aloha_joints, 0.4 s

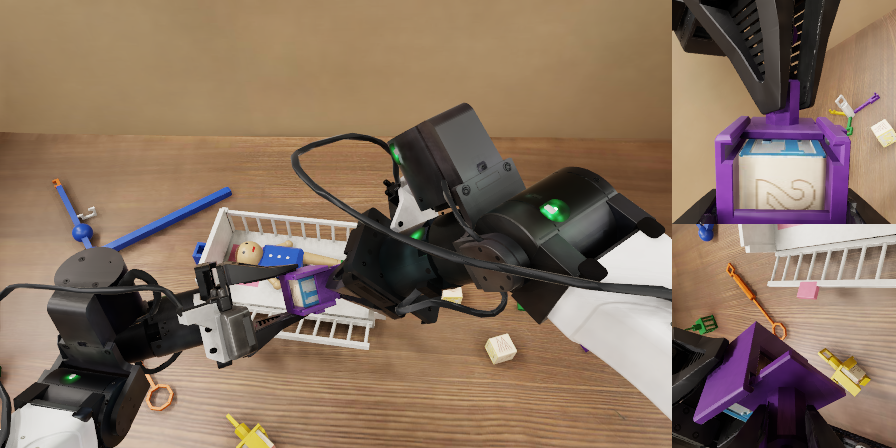R joints 36 83 84 -55 -23 56, 258 17 272, 19 63 -75, -16 -73 -66, 16. L joints -6 62 25 28 63 47, 261 72 247, 35 -93 -6, -74 -24 -63, 42. Camera 7 -5 703, 60 6 -80, 5 -100 -4
[-0.107, 1.077, 0.438, 0.481, 1.097, 0.821, 0.46, 0.629, 1.450, 1.460, -0.968, -0.409, 0.982, 0.17]

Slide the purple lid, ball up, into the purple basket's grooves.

[-0.106, 1.077, 0.438, 0.480, 1.099, 0.822, 0.33, 0.653, 1.465, 1.472, -0.965, -0.430, 0.991, 0.15]
